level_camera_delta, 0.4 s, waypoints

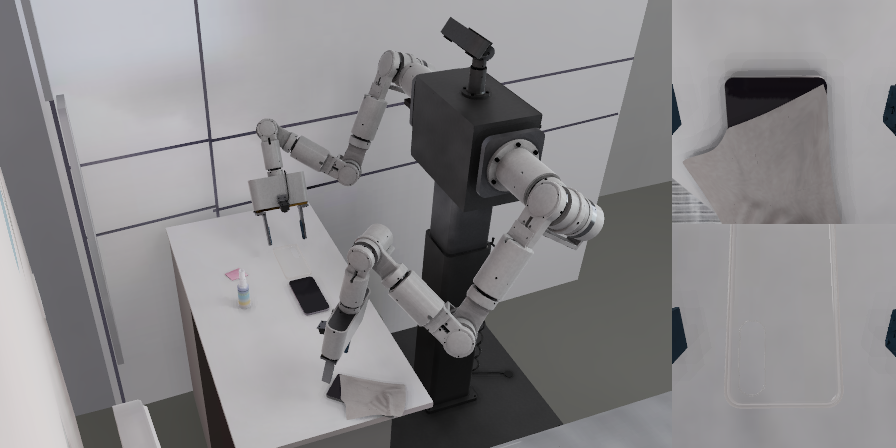R -141 1211 1702, 17 84 -51, -94 -1 -33, 93. L 0 1196 1191, -16 99 7, 39 0 92, 94. Camera 1275, 0 56 83, 100 0 0

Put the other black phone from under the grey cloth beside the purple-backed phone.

R500500500500500500501 L498564497501498501501
